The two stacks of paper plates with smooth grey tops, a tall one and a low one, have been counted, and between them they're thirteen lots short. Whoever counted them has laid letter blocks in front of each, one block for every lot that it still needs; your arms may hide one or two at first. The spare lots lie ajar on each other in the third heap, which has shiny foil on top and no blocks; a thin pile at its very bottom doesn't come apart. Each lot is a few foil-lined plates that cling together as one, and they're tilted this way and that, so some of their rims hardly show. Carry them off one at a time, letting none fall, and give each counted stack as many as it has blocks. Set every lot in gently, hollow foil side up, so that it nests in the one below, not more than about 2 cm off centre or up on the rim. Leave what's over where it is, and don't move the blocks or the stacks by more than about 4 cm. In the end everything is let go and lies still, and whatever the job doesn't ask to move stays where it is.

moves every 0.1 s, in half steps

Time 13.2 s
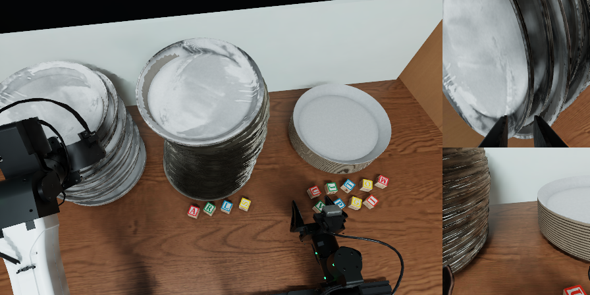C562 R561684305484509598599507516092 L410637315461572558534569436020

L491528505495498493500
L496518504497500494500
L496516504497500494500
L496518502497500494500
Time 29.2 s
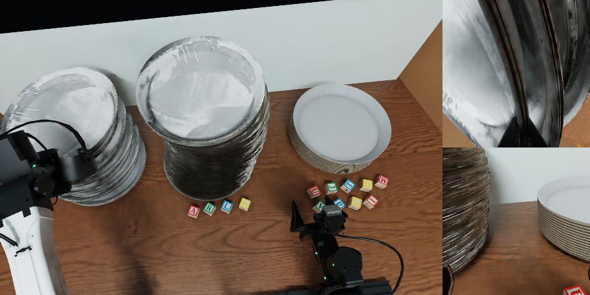C562 R561684305484509598599507516092 L399653317466576555519563425005

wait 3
L498480498504500504490
L496462496505500511496
L495444493503500512496
L493424491502500514496
L491422495504500517496
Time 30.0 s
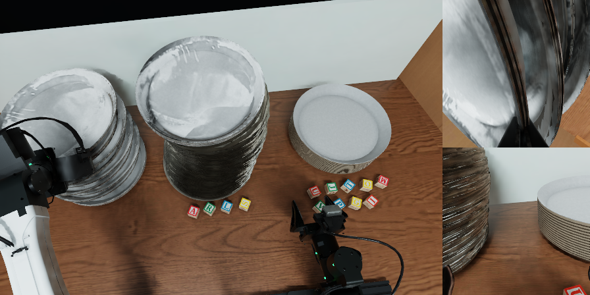C562 R561684305484509598599507516092 L398649315464577553518561423004

L492428499506500515496
L494448497507500511496
L496460500507500507496
L500468500507500507496
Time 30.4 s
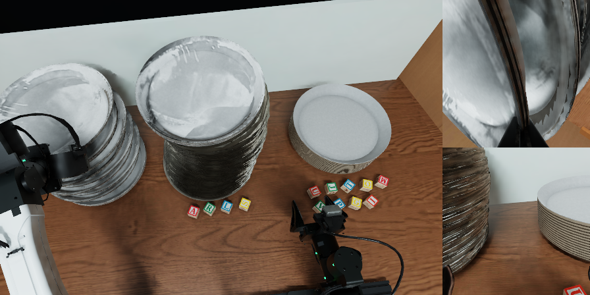C562 R561684305484509598599507516092 L397645315462576553516562423004

L502468500508500505496
L502468500508500505496
L500468500508500505496
L500472498506500505496
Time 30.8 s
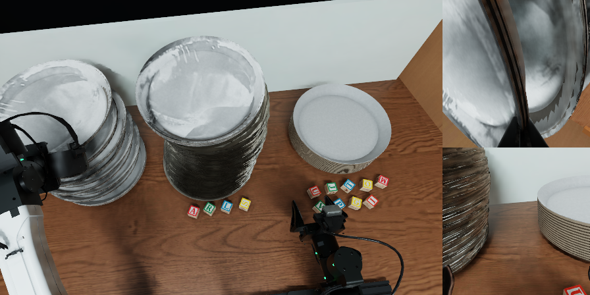C562 R561684305484509598599507516092 L397643316461574554515563424004

L502482498
L502490498
L502496498
L502496498
